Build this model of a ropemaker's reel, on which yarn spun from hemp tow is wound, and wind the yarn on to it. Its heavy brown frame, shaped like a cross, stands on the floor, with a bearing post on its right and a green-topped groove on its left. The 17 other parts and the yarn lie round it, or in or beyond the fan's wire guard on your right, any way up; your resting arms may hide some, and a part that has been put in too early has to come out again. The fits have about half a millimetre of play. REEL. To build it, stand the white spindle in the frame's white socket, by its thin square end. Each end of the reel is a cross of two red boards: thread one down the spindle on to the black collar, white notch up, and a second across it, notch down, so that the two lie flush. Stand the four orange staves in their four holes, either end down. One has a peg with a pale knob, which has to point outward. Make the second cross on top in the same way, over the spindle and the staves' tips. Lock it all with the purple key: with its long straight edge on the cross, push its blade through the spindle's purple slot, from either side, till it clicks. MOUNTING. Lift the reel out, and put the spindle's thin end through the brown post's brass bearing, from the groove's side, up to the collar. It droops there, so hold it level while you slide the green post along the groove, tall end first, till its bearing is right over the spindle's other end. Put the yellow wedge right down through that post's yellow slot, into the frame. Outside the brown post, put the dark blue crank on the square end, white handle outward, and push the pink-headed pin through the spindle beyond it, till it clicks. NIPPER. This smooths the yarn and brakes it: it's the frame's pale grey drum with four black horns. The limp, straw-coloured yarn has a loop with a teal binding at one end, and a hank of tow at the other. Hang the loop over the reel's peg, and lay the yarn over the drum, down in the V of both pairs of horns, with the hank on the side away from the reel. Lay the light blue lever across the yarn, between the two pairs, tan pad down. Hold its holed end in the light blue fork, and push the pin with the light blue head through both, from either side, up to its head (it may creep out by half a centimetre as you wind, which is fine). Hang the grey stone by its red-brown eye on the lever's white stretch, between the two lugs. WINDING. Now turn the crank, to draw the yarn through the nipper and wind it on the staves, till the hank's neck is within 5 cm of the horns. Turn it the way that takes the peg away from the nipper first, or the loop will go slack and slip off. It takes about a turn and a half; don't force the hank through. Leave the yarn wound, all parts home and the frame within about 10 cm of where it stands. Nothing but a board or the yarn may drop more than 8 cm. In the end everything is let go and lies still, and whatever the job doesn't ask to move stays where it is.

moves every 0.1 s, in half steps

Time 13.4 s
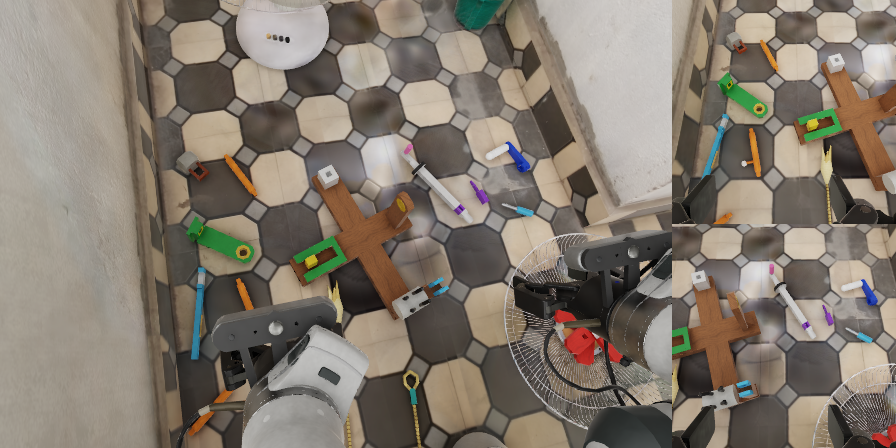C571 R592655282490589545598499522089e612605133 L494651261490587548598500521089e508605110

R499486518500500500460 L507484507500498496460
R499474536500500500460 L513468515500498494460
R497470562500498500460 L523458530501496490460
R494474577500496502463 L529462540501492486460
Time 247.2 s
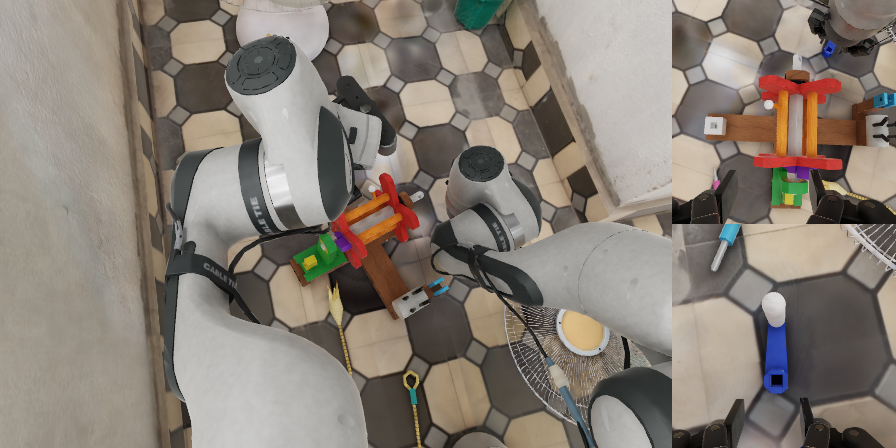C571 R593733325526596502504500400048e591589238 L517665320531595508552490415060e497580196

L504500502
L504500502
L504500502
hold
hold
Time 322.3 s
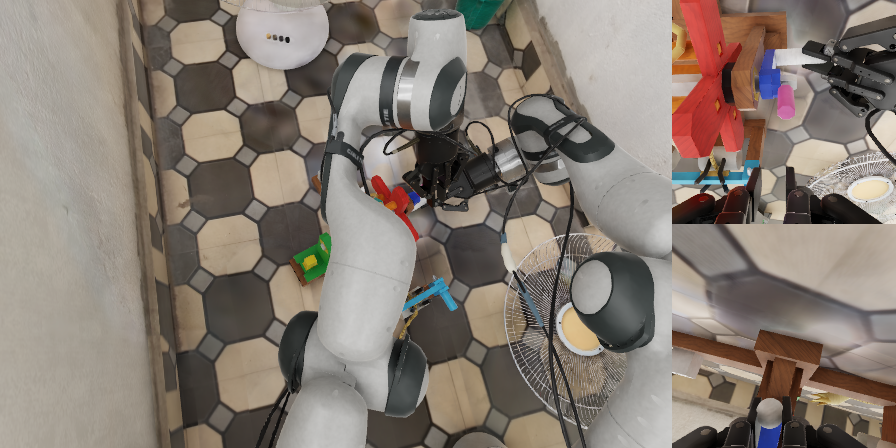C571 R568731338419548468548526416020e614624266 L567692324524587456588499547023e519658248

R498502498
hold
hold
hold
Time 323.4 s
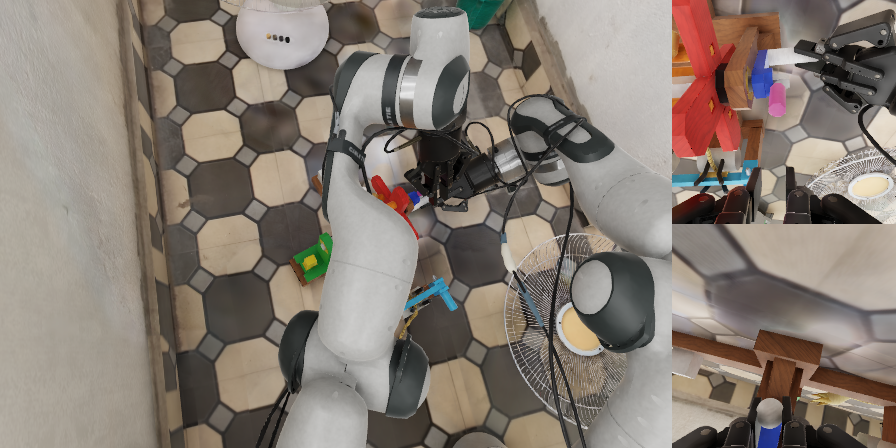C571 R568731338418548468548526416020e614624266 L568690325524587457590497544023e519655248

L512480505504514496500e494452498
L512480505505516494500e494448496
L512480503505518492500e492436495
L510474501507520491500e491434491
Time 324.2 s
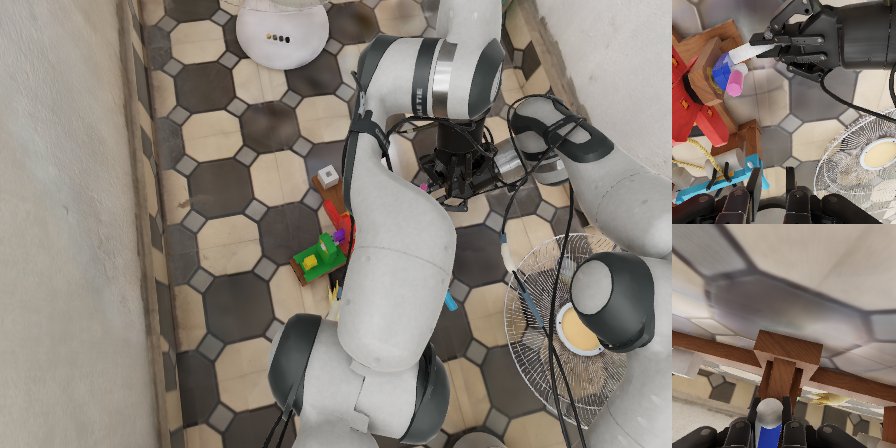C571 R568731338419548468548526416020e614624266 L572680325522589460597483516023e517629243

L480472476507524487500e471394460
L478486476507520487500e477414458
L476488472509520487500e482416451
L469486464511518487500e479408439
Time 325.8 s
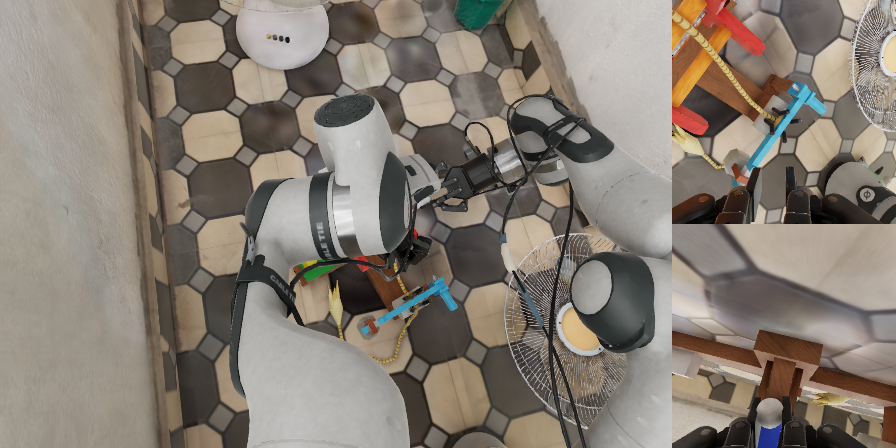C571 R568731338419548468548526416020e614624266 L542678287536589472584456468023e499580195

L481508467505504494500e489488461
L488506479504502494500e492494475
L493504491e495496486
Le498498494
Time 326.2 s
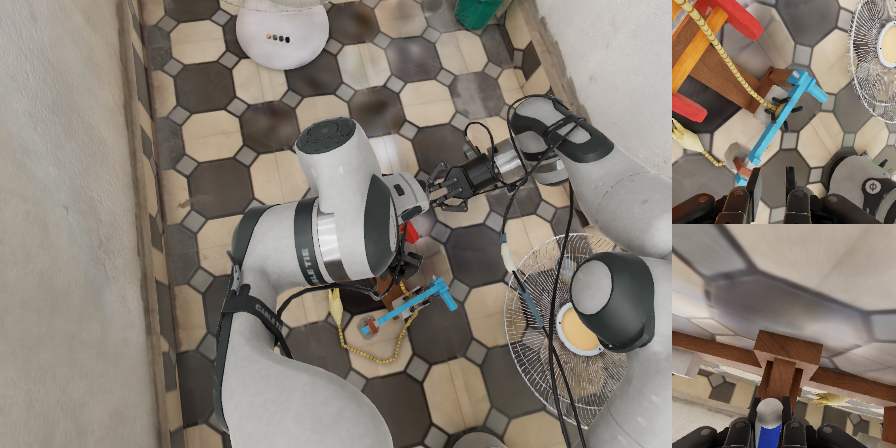C571 R568731338419548468548526416020e614624266 L540680283538588473582454466023e497578190

hold
hold
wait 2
R504498494
R505498486
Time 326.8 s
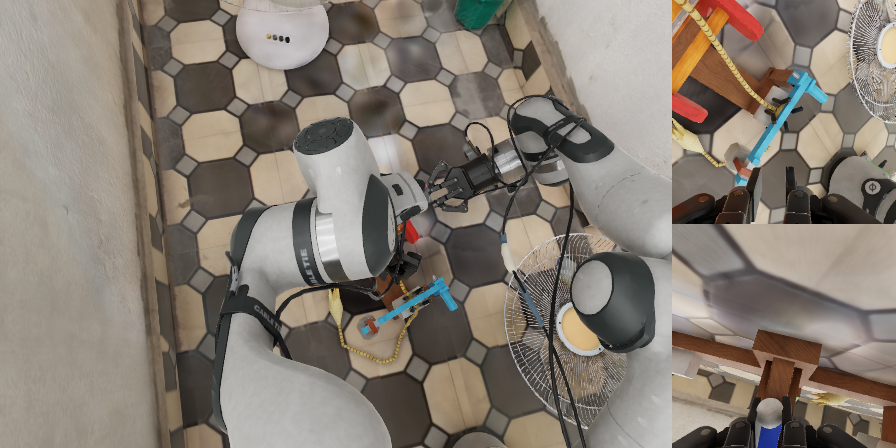C571 R569731337419548468548525416020e614624266 L540679283539588473582454466023e497578190

R512496475
R516492469
R519482460
R522474454
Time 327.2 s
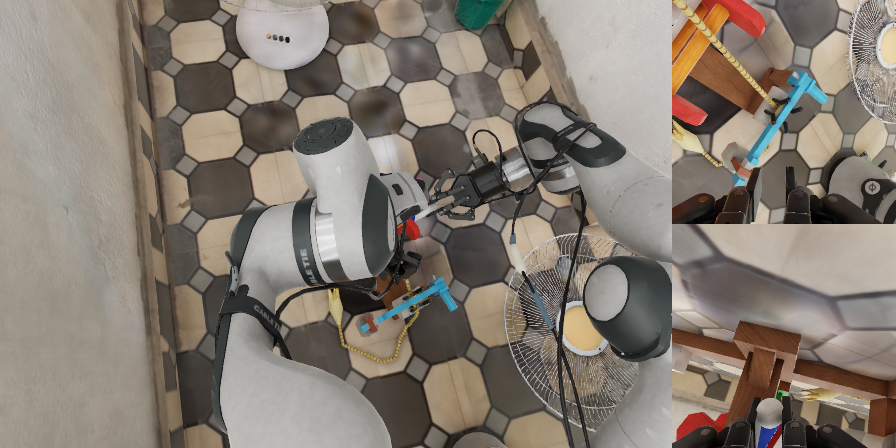C571 R572729332419549469548526416020e615618263 L540679283539588473582454466023e497578190

R522462452
R521454456
R515446467
R512442471
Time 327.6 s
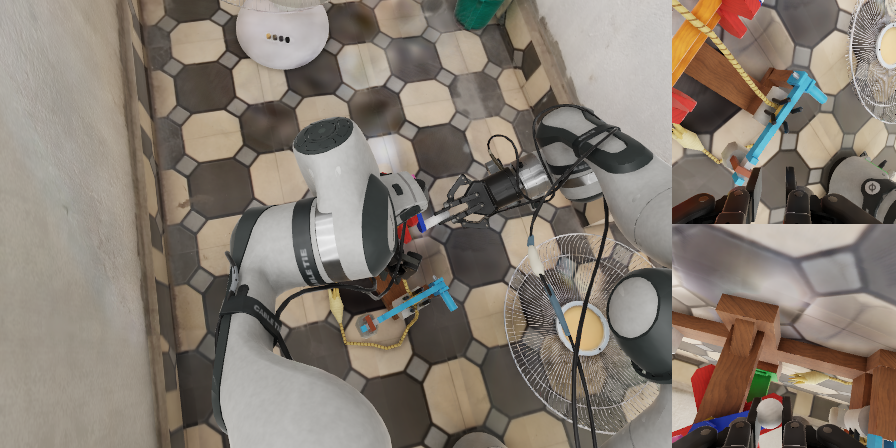C571 R576721325419549469548526416020e615610257 L540679283539588473582454466023e497578190

R504436480
R501430488
R494430500
R489434509
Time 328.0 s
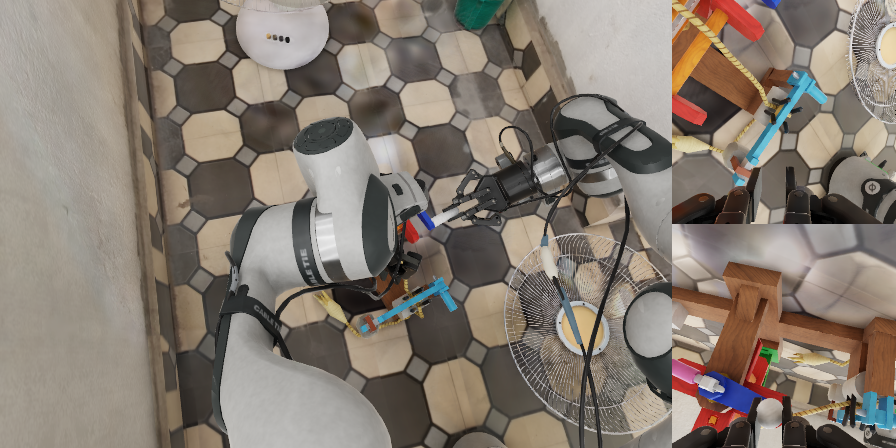C571 R577709324419549468548526416020e614604253 L540679283539588473582454466023e497578190

R484440519
R478440528
R473446538
R471456542
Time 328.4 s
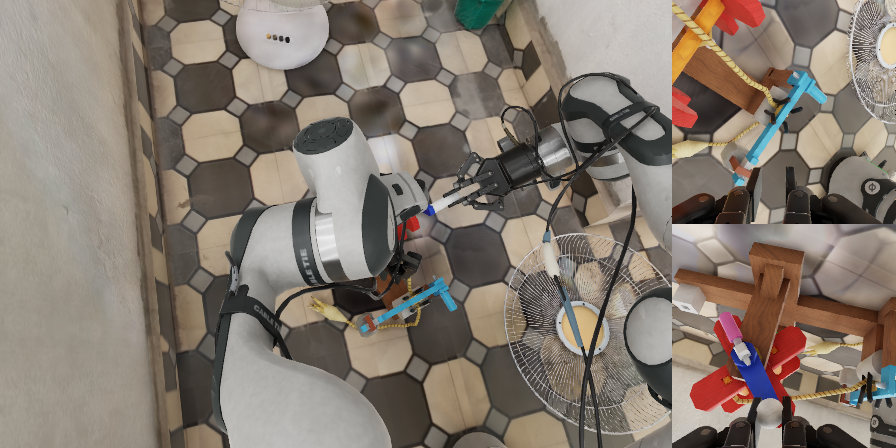C571 R574700329419549468549525416020e613603252 L540679283539588473582454466023e497578190

R468468549
R464474555
R462488557
R464498555
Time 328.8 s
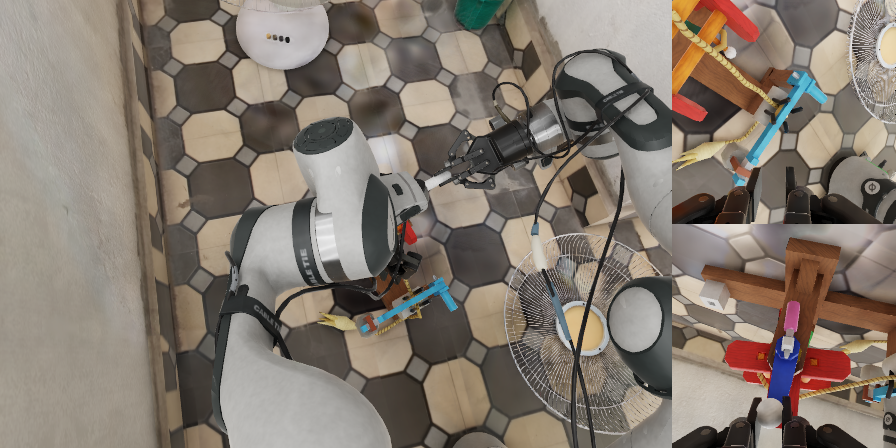C571 R568696339419549468548526416020e612608256 L540679283539588473582454466023e497578190

R466512553
R466520551
R469530545
R473536540
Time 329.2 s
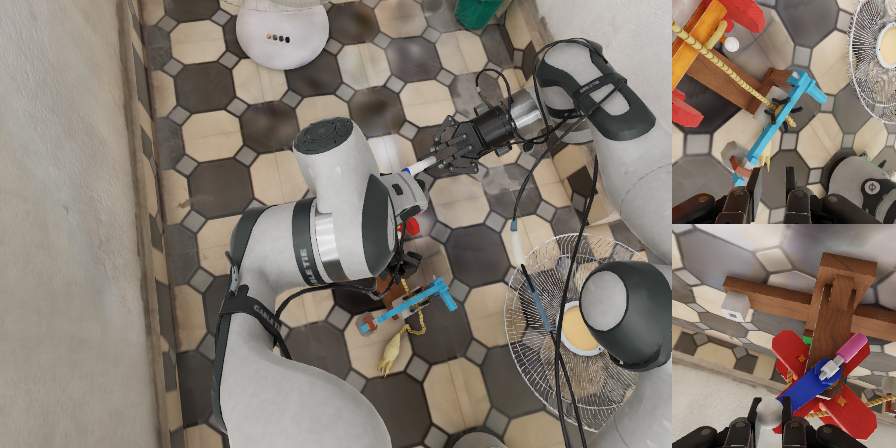C571 R562701349419549468548526416020e610617263 L540679283539588473582454466023e497578190

R478544532
R482548526
R487550517
R491552511
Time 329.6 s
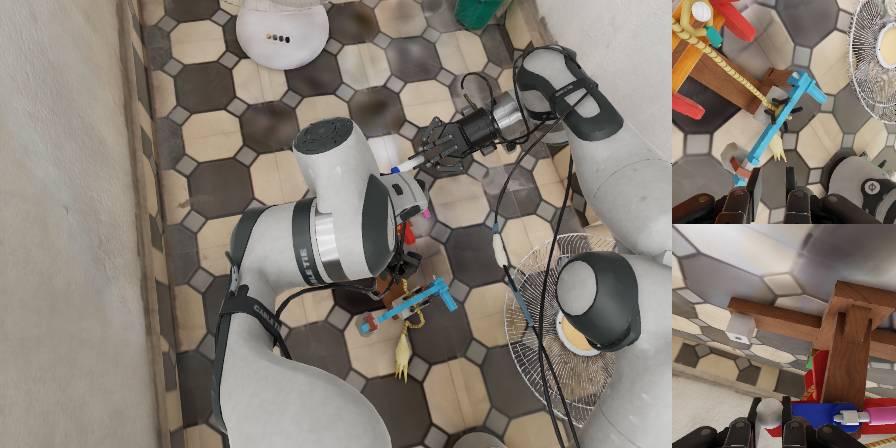C571 R559711353419549468548526416020e610626268 L540679283539588473582454466023e497578190

R496554502
R500552496
R505548488
R509550481
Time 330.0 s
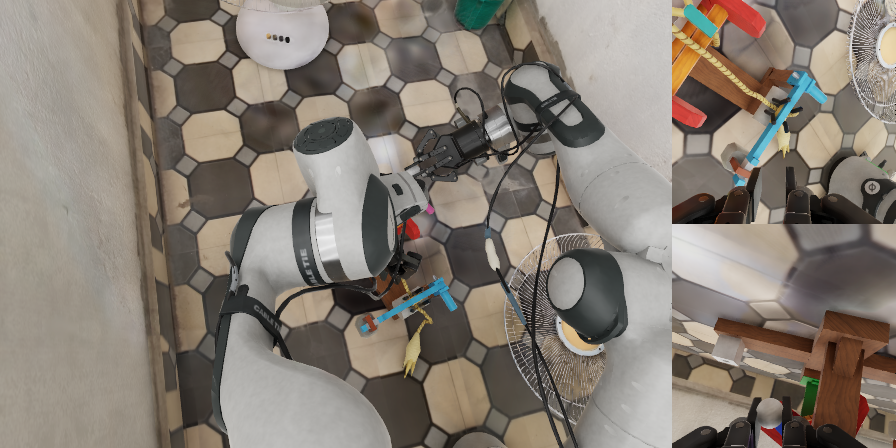C571 R560722351419548468548525416020e610631270 L540679283539588473582454466023e497578190

R514546473
R518540470
R521534462
R525528458
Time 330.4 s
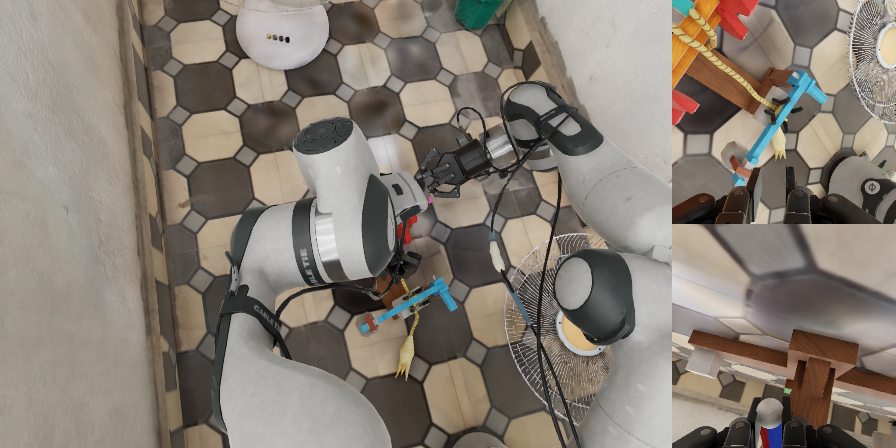C571 R564729344418548468548525416020e612629269 L540679283539588473582454466023e497578190

R526518454
R528512450
R530500447
R532492445
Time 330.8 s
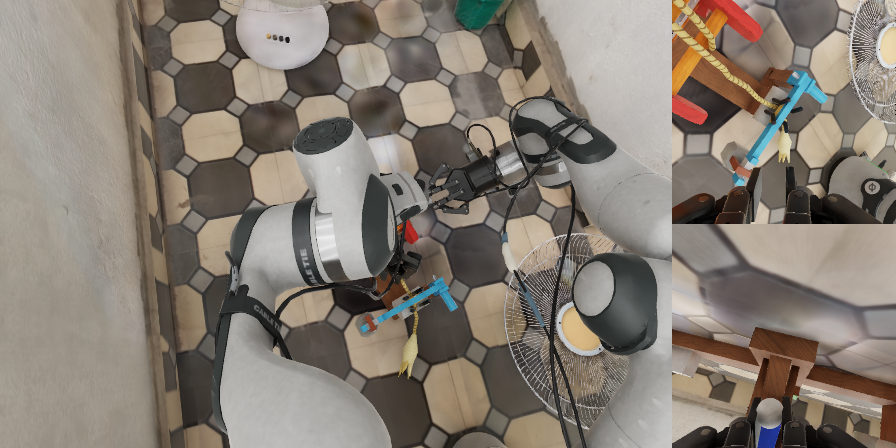C571 R569731335418548469547526416020e614622265 L540679283539588473582454466023e497578190

R530480445
R528472450
R521468460
R516466469
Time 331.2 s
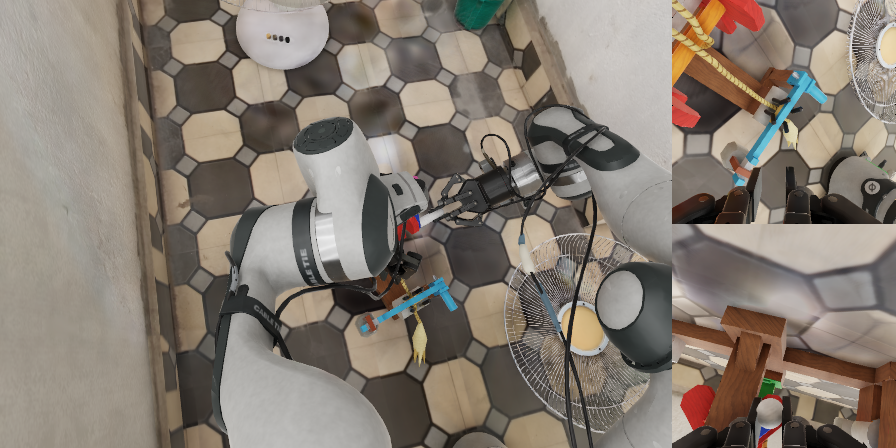C571 R574726328418549469548526416020e615614260 L540679283539588473582454466023e497578190

R510472477
R507474483
R503482490
R500488494
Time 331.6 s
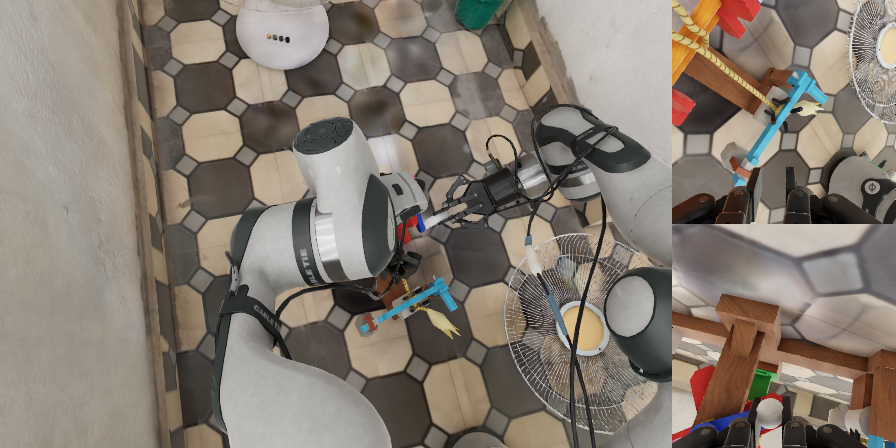C571 R575723326419549469548526416020e615611258 L540679283539588473582454466023e497578190

R500492494
R500492496
R500494496
R498496496
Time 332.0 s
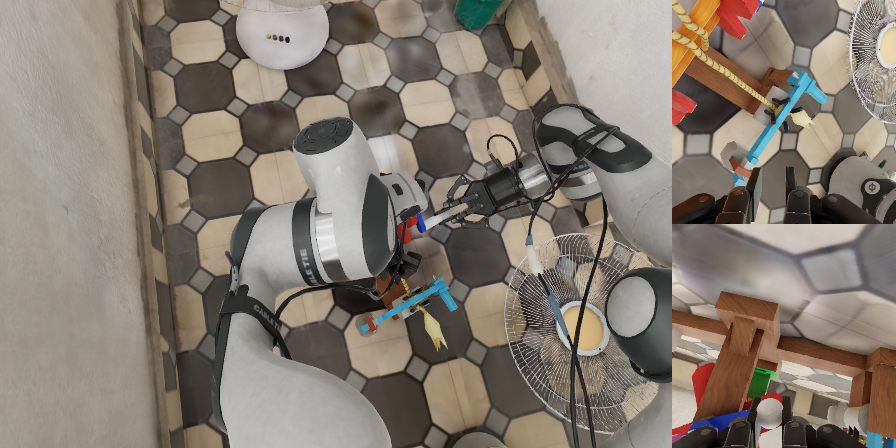C571 R576722325419549468548526416020e615611258 L540679283539588473582454466023e497578190

hold
hold
hold
hold
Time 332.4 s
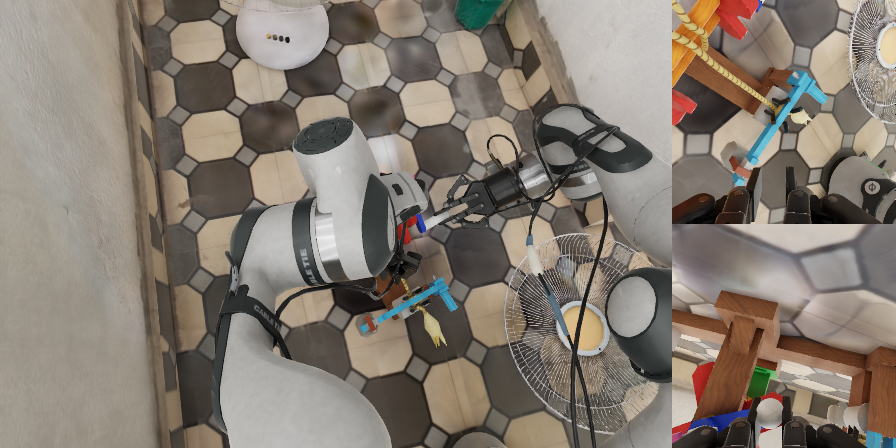C571 R576722325419549468548526416020e615611258 L540679283539588473582454466023e497578190

hold
hold
hold
hold
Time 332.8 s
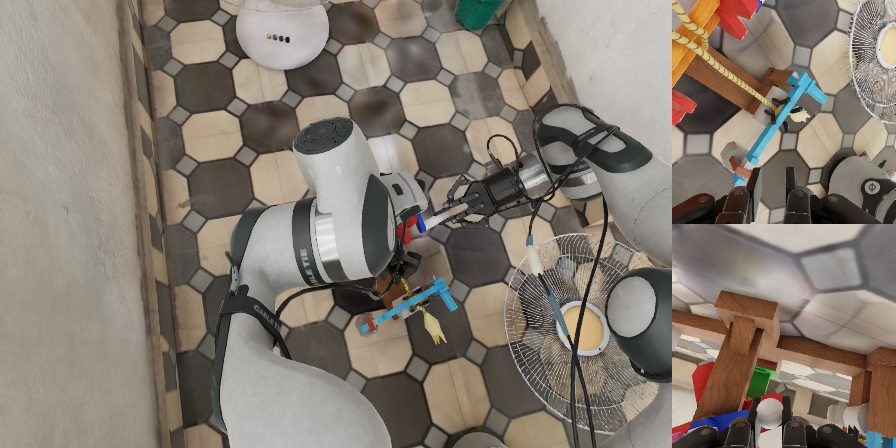C571 R576722325419549468548526416020e615611258 L540679283539588473582454466023e497578190

hold
hold
hold
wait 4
R498496498
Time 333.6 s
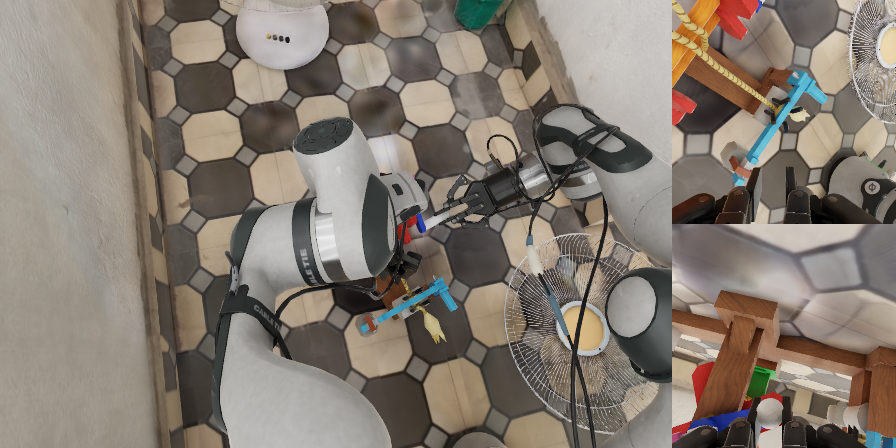C571 R576722325419549468548526416020e615610258 L540679283539588473582454466023e497578190

R500492496
R502486494
R502482494
R502478494
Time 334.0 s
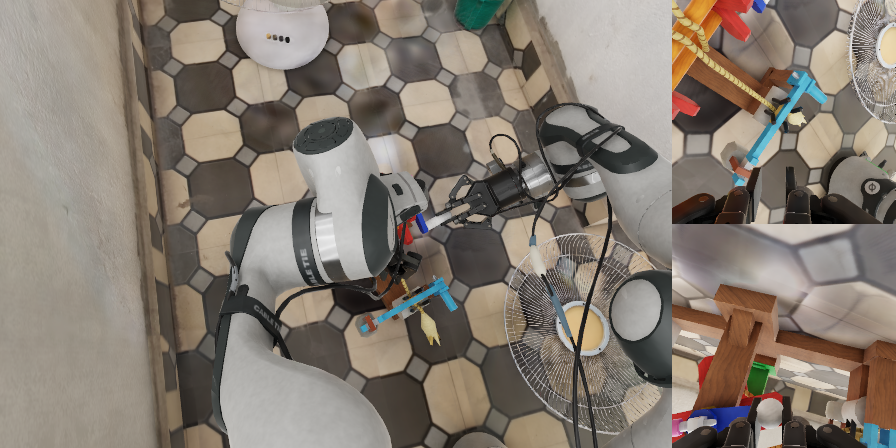C571 R576719324419549468548526416020e615609257 L540679283539588473582454466023e497578190

R502476494
R502474496
R500478498
R498484500
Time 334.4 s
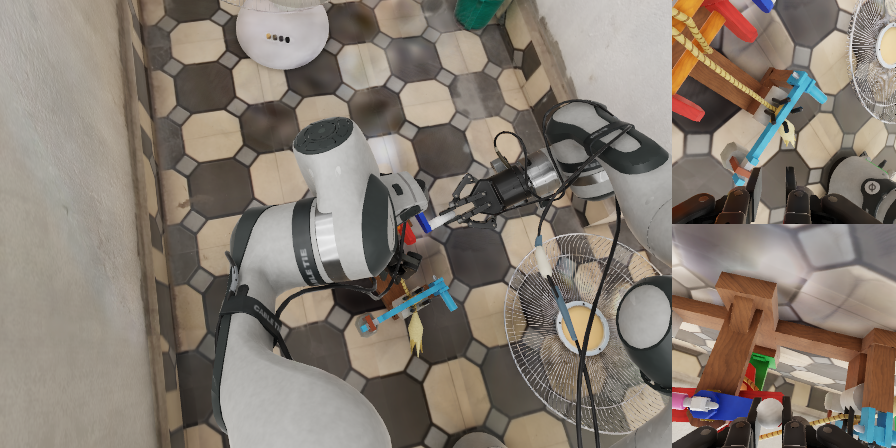C571 R577715323419549468548526416020e615606255 L540679283539588473582454466023e497578190

R498488500
R498492502
R498494502
R498496502
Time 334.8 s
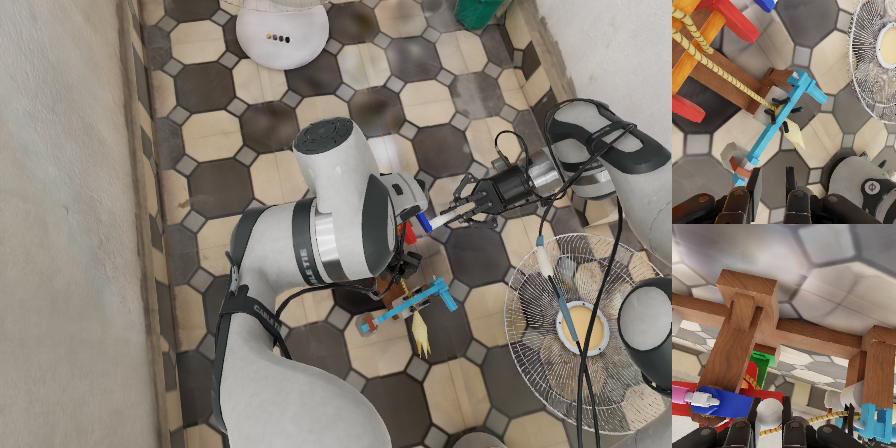C571 R577714323419549468548525416020e615606254 L540679283539588473582454466023e497578190

R498496502
R498496502
R498498502
hold
hold
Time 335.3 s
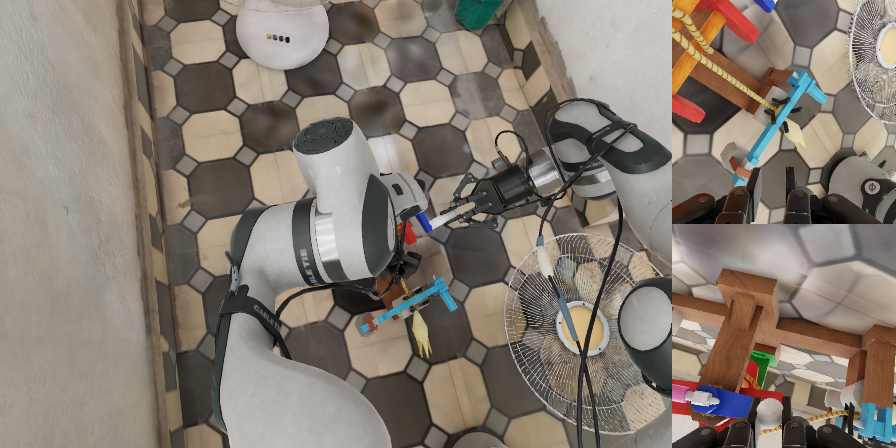C571 R577714323419548468548525416020e615606254 L540679283539588473582454466023e497578190

hold
hold
hold
hold
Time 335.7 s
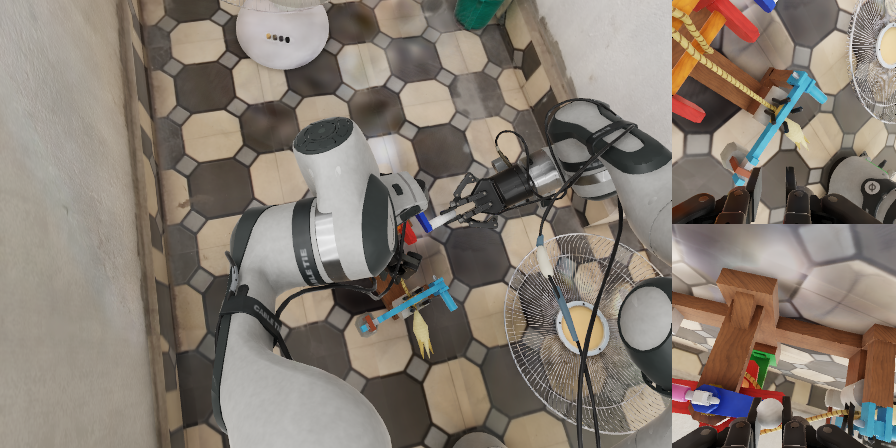C571 R577714323419548468548526416020e615606254 L540679283539588473582454466023e497578190

hold
hold
hold
R498500502500500502530
R498500502500500502530
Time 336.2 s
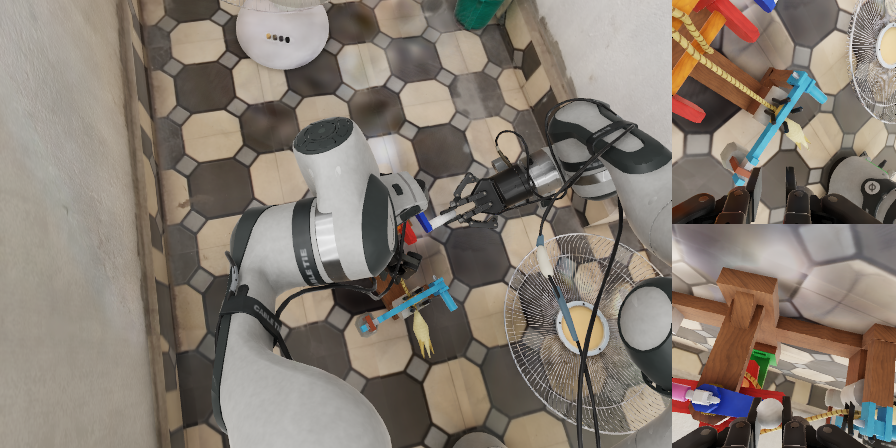C571 R576713323418547468548526416024e615606254 L540679283539588473582454466023e497578190

R498500502500500500530
R506508505502502498522
R506506502500500498513
R504504500500500500505
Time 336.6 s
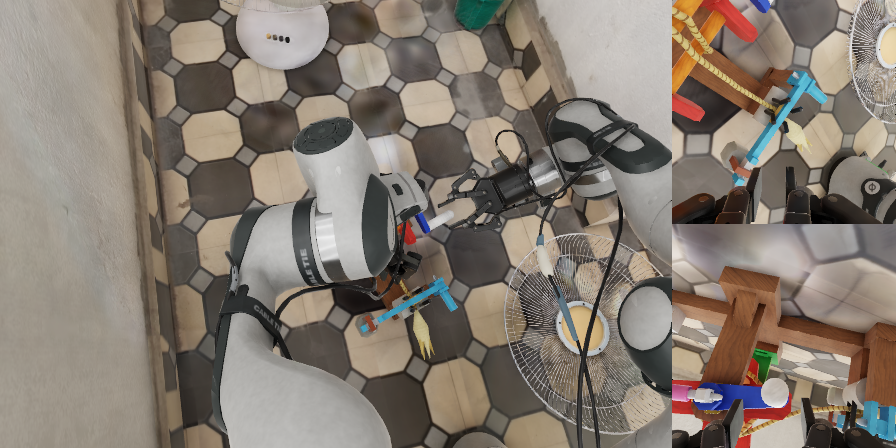C571 R576714323418548468548526416050e615606254 L540679283539588473582454466023e497578190

R516484505
R529466512
R543444517
R545438516
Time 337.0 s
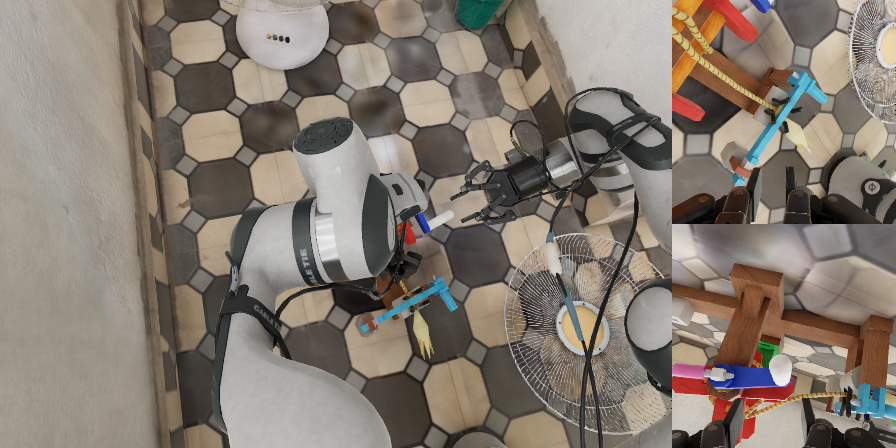C571 R582706326418548468548526416050e616605253 L540679283539588473582454466023e497578190

R533454511
R523470508
R508490501
R504496502
